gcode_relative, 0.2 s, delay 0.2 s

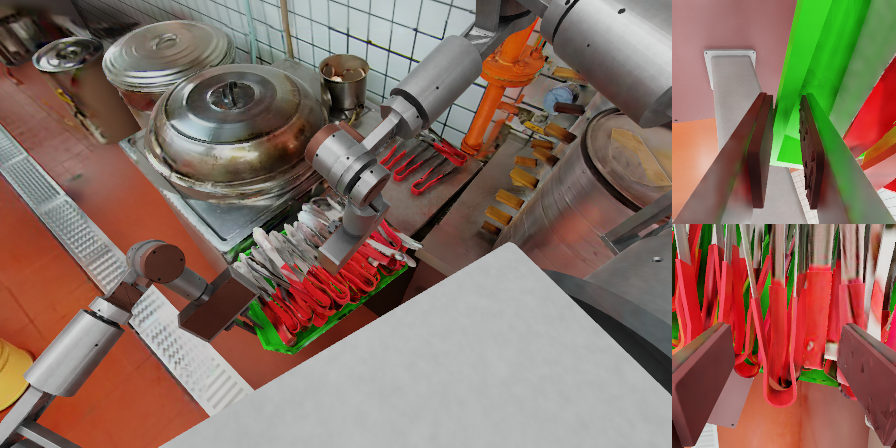R 344 -224 154, 23 -5 -97, 34 -93 12, 51. L 350 20 -3, -41 -38 -83, 18 -93 33, 12. Base. Head -30 56. Camera 53 -30 764, 50 -28 -82, -49 -87 0

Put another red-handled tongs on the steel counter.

T1 G91 G1 X4.6 Y-0.4 Z-4.4 A0.0 B-0.4 C-0.4 S51.5
T2 G91 G1 X0.0 Y0.0 Z0.0 A0.0 B0.0 C0.0 S0.0
